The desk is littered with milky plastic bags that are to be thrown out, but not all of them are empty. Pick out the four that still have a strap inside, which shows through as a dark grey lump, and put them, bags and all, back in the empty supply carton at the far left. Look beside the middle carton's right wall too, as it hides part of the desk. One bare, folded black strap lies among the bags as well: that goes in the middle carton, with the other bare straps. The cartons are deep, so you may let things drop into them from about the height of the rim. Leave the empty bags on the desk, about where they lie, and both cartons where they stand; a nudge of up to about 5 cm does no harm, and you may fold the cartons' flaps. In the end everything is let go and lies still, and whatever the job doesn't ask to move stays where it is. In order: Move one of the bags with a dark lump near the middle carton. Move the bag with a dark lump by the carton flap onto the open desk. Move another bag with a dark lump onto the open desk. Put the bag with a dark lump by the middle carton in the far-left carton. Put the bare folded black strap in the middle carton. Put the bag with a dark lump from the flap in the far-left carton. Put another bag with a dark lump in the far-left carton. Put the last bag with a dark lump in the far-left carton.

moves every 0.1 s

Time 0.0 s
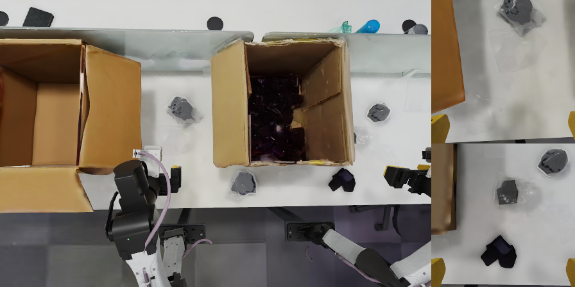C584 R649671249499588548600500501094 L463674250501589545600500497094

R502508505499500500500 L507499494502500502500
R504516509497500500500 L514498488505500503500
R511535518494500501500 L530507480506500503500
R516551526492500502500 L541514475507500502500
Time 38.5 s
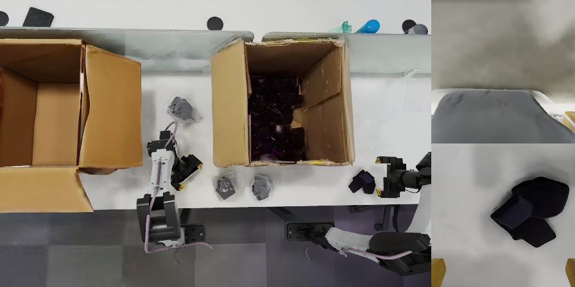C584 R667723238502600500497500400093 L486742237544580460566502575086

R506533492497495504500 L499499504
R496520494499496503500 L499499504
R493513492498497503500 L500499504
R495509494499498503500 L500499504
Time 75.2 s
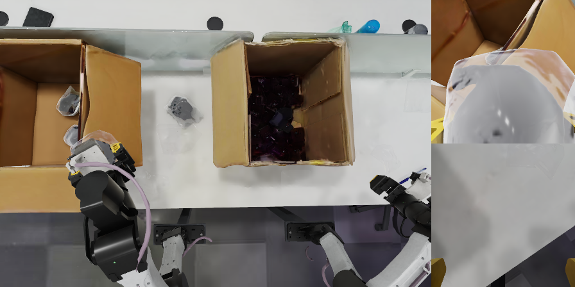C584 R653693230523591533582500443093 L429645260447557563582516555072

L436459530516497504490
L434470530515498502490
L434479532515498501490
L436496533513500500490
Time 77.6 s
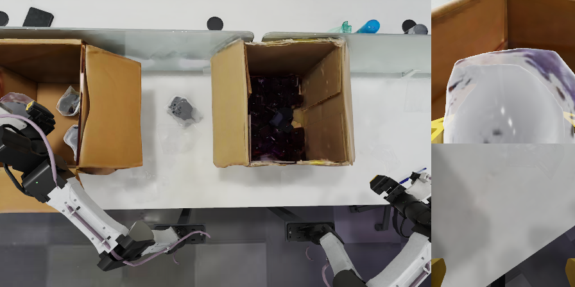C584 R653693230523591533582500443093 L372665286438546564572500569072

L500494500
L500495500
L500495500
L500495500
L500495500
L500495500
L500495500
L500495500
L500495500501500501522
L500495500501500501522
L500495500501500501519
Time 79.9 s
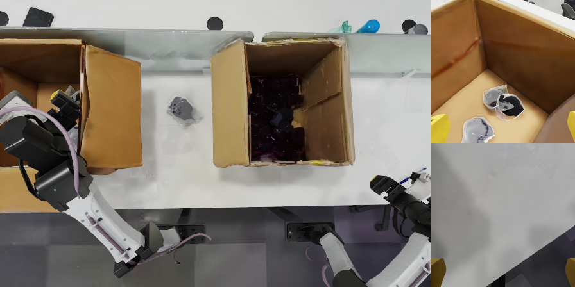C584 R653693230523591533582500443093 L399649288445551566575496566093

L577471494497497501500
L572494500493497500500
L569512506490497499500
L564529506487497497500
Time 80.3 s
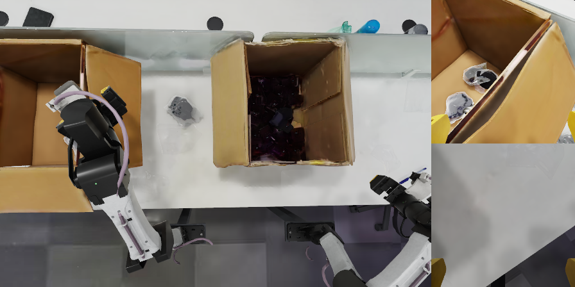C584 R653693230523591533582500443093 L428651291451561562578501562093

L561542508486496496500
L557553510486496494500
L555558510486495492500
L555565510485496489500
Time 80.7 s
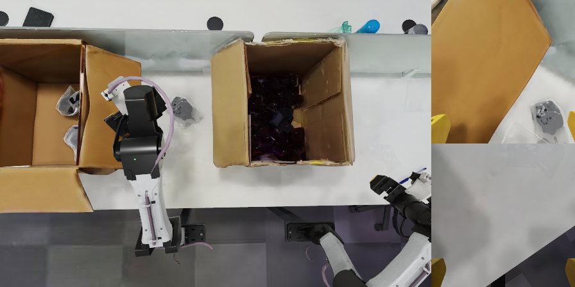C584 R653693230523591533582500443093 L450666295458574553580503560093

L556570512485497487500
L552575512485497487500
L548578511485497486500
L539582511484497486500
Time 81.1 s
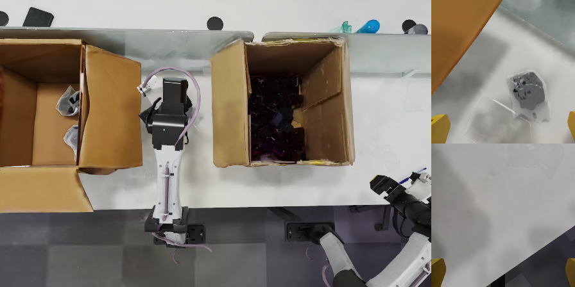C584 R653693230523591533582500443093 L466688300469586540580501560093

L532585512484498486500
L524588511484498487500
L521590509485499488500
L521580506488500491500
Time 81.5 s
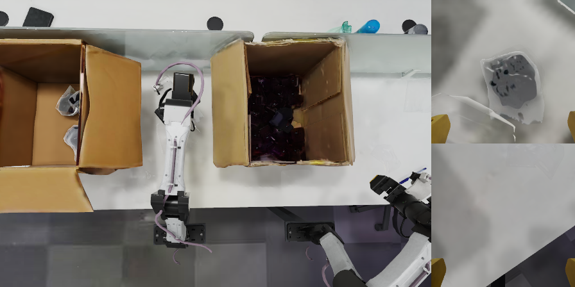C584 R653693230523591533582500443093 L473715306480594528579498562093

L522571503490502494500
L516550501493501499500
L509535499495501502500
L503521496496500502500
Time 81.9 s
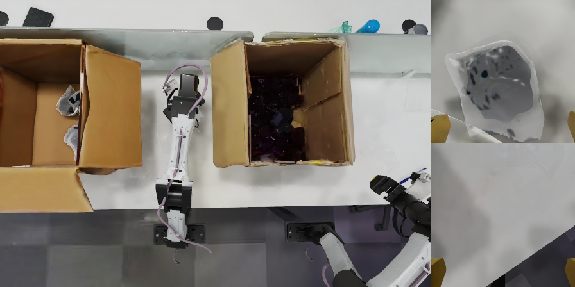C584 R653693230523591533582500443093 L477729308484596524579498561093

L499515494496499501500
L499512493496499501500
L499512493496500501500
L499512493496500501500
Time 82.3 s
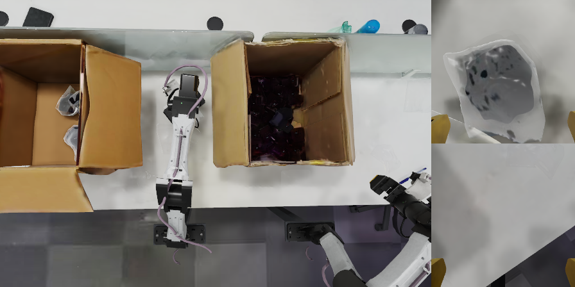C584 R653693230523591533582500443093 L477729308484596524579498561093

L499511494496500501500
L500510494496500501500
L500510495497500501500
L500510495497500501500
L499510495496500501500
L499510494496500501500
L500510494496500501500
L500510494496500502500
L500510494496500502500
L499510494496500502500
L498510494496500502500
L495508493499500501500
L491506491501499501500
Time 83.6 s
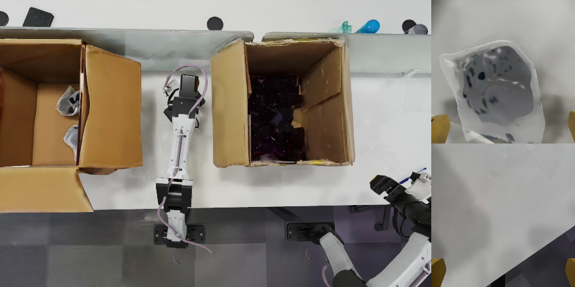C584 R653693230523591533582500443093 L478732308484596524579498561093

L490529491498500501500
L489541495497500500500
L488537499
L487536497495500502500
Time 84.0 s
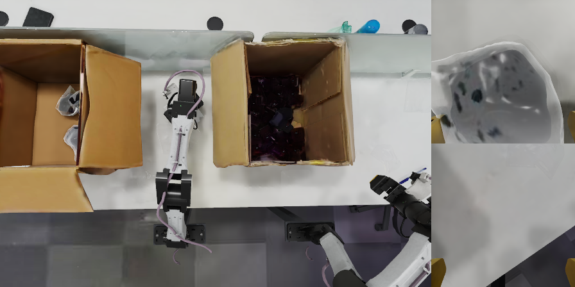C584 R653693230523591533582500443093 L476741309485595526578496562093

L491531494494501502500
L495525493495502503500
L497517492495502502482
L498513491495502502482
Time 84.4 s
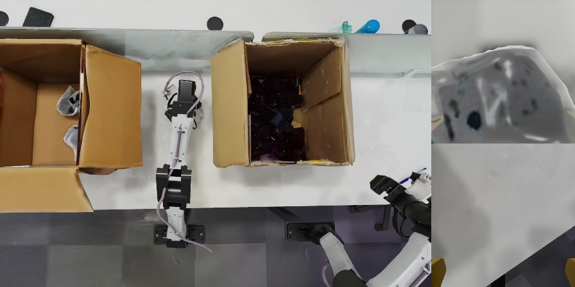C584 R653693230523591533582500443093 L475745309485596525578497562080

L498513491495501502460
L498513491495501502460
L498513491495501502460
L498513491495501502460
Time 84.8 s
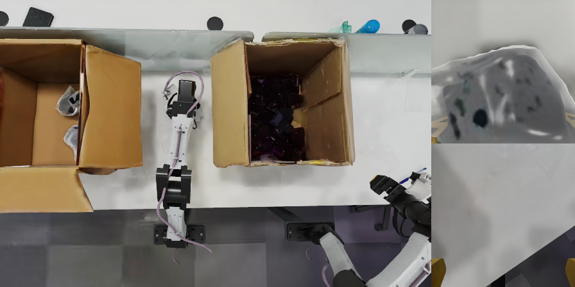C584 R653693230523591533582500443093 L475745309485596525578497562071

L498513491495501502460
L501486494499501503490
L504460498504501503490
L504438496505501503490
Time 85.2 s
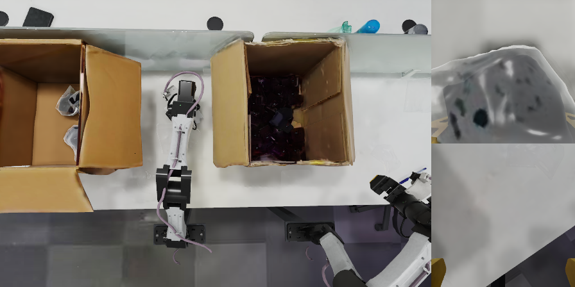C584 R653693230523591533582500443093 L475745306483597519578501562070

L506418497507501502490
L507413507512501500490
L506416514516500499490
L502451508510500500490
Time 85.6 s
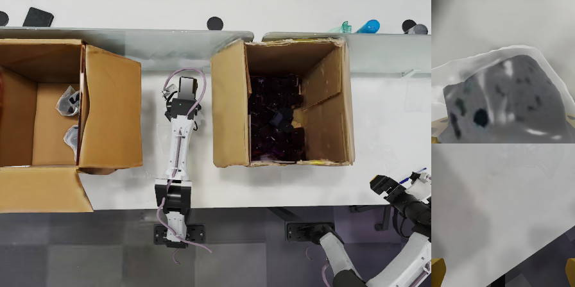C584 R653693230523591533582500443093 L476730304483597519579502561070

L500485501503499500490
L500493500
L500493501
L500493501
L500493501
L500493501
L500493501
L500493501
L500493501
L500493501
L500493501
L500493501
L500493501
L500493501
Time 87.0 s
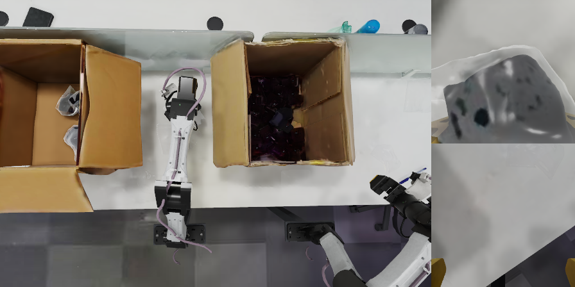C584 R653693230523591533582500443093 L476729304483597519579501562070

L495469504507500502490
L489444507513499502490
L485418504518500503490
L484399502522500503490
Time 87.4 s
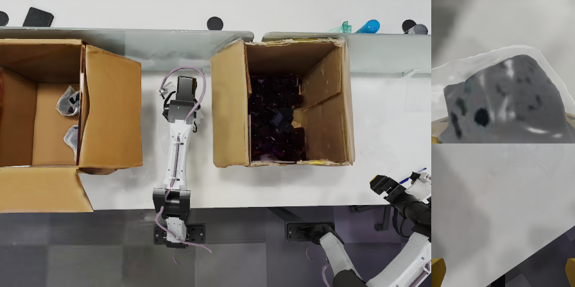C584 R653693230523591533582500443093 L475717303482595526578498562070

L482391497524501505490
L478394494523501506490
L470401490522501508490
L463406489521501509490
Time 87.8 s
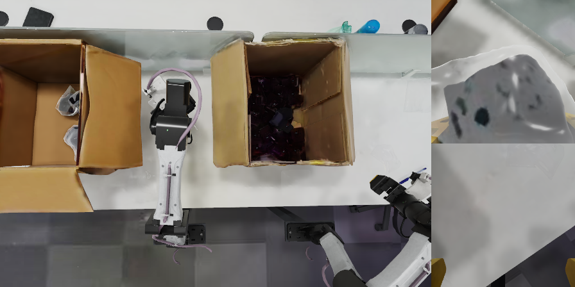C584 R653693230523591533582500443093 L470685301478585548579486560070

L453411487521500511490
L446414486521500513490
L443418486520500513490
L443421487520502512490
